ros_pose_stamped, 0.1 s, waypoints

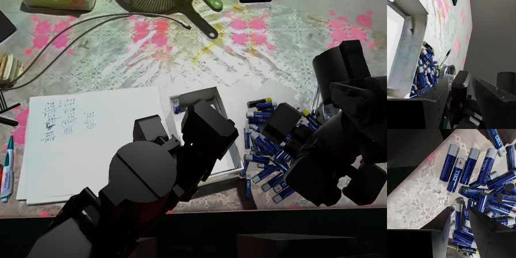R 199 -187 58, -1 0 -100, 66 75 0, 21. L 226 -38 153, 64 -67 -36, 25 -27 93, 28. Camera 94 13 545, 33 -1 -94, -3 -100 0
right_pose: {position: {x: 0.1986, y: -0.1870, z: 0.0583}, orientation: {x: -0.353, y: -0.936, z: -0.001, w: 0.005}}
right_gripper: {position: 0.0211}
left_pose: {position: {x: 0.2265, y: -0.0376, z: 0.1525}, orientation: {x: 0.767, y: 0.306, z: 0.211, w: 0.523}}
left_gripper: {position: 0.0280}

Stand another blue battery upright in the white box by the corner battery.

right_pose: {position: {x: 0.1999, y: -0.1882, z: 0.0453}, orientation: {x: -0.359, y: -0.933, z: -0.001, w: 0.003}}
right_gripper: {position: 0.0210}
left_pose: {position: {x: 0.2262, y: -0.0373, z: 0.1517}, orientation: {x: 0.768, y: 0.305, z: 0.208, w: 0.523}}
left_gripper: {position: 0.0282}
